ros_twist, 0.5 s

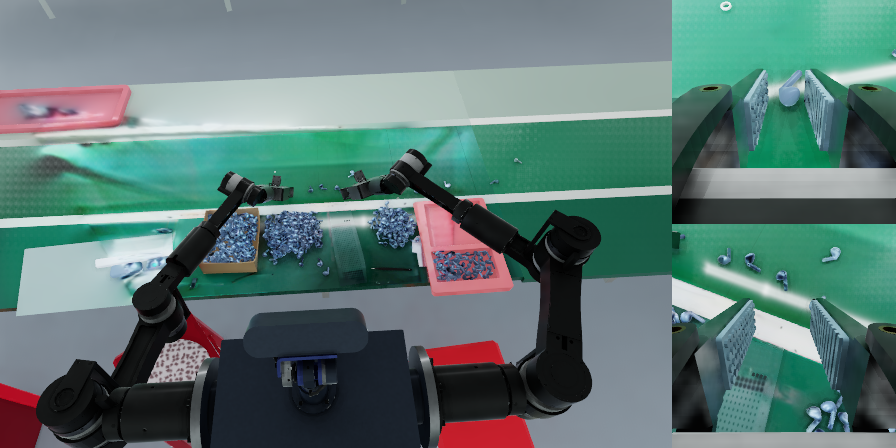R 682 -120 126, 59 23 -77, 37 -93 0, 37. L 780 117 21, 65 -12 -75, -19 -98 -1, 25. Camera -136 -35 1152, 56 -2 -83, -6 -100 -1

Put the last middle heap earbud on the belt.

right_twist: {linear: {x: 0.000, y: 0.000, z: 0.000}, angular: {x: 0.00, y: 0.00, z: 0.00}}
right_gripper: {position: 0.039}
left_twist: {linear: {x: -0.158, y: -0.047, z: 0.135}, angular: {x: 0.01, y: 0.23, z: 0.07}}
left_gripper: {position: 0.029}
